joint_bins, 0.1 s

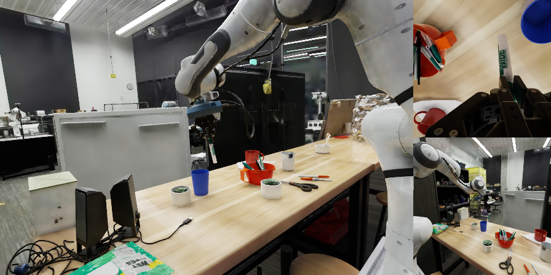R joints 48 21 -52 -102 -1 121 39, 648 -39 222, 5 -29 -96, 65 74 -18, 13. Camera -23 545 351, 76 -64 -13, -65 -76 -5

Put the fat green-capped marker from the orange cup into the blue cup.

131 128 128 127 126 130 131 0
